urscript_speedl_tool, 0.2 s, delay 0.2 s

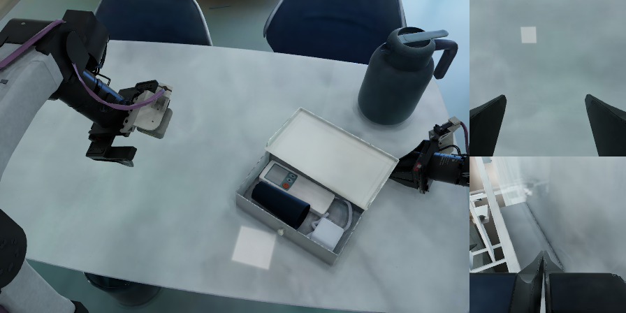R 302 720 444, -75 42 51, 35 91 -23, 0. L -185 552 408, 52 86 2, -28 19 -94, 85. Camera 766, -2 83 56, 100 3 0

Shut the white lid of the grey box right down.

speedl(in_tool([-0.002, 0.000, 0.002, 0.00, 0.00, 0.00]), a=5) # right
rq_move(255) # right
speedl(in_tool([0.000, 0.000, 0.000, 0.00, 0.00, 0.00]), a=5) # left
rq_move(6) # left
